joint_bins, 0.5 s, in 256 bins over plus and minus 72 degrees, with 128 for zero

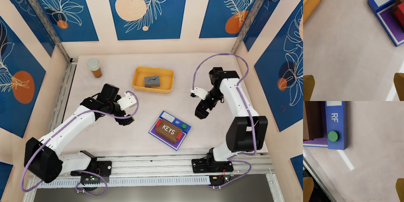R joints 1 86 75 -81 -15 -53, 244 -263 154, -6 26 -96, 80 -57 -21, 92. L joints -30 70 55 -42 14 30, 246 117 154, 31 -46 -83, -89 -46 -8, 91. Camera -172 -12 961, 51 0 -86, -2 -100 -2

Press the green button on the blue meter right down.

done
